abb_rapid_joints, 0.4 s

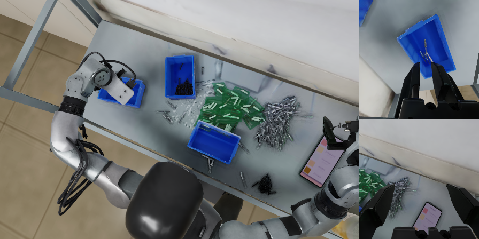R joints -67 -56 -9 10 -15 76 86, 376 -258 209, 70 36 -61, 43 -90 -5, 82. L joints 33 112 39 21 -13 -28 -81, 227 355 113, 5 6 -100, -96 27 -3, 17. Camera 153 -52 900, 8 22 -97, 45 -88 -16
T_ROB_R: MoveAbsJ [-66.9,-56.1,-9.2,10.3,-14.5,76.1,85.7], vmax, fine, tool0;
T_ROB_R: g_MoveTo 81.8;
T_ROB_L: MoveAbsJ [32.7,112.1,38.5,21.2,-13.1,-28.5,-80.6], vmax, fine, tool0;
T_ROB_L: g_MoveTo 17.5;

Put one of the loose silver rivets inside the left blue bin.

T_ROB_L: MoveAbsJ [32.7,112.2,38.8,21.0,-13.1,-28.6,-80.8], vmax, fine, tool0;
T_ROB_L: g_MoveTo 18.5;
